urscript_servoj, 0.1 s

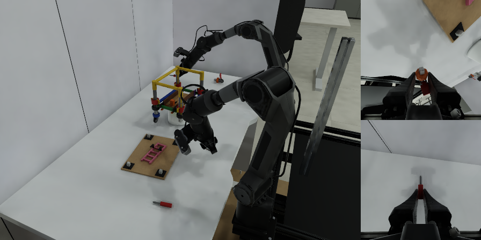R joints -12 120 -85 31 28 -47, 521 -375 58, 60 11 -79, 18 -98 -1, 11. L joints -23 82 -39 -38 49 -40, 184 122 60, -8 -48 -87, 70 -65 30, 29. Camera -31 842 643, 34 -77 -55, -91 -41 0
servoj([-0.2042, 2.0884, -1.4826, 0.5440, 0.4915, -0.8210]) # right
rq_move(227) # right
servoj([-0.3999, 1.4394, -0.6772, -0.6625, 0.8521, -0.7009]) # left
rq_move(180) # left

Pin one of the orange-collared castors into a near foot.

rq_move(255) # right
servoj([-0.3919, 1.4285, -0.6982, -0.6509, 0.8748, -0.7077]) # left
rq_move(205) # left
